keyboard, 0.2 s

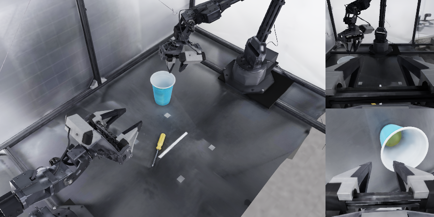R 48 763 848, -15 99 -5, -94 -16 -29, 36. L -83 604 487, 68 -3 74, 74 -2 -68, 57. Camera 912, 0 76 65, 100 0 0

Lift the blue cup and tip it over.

R> f1 s1 x1
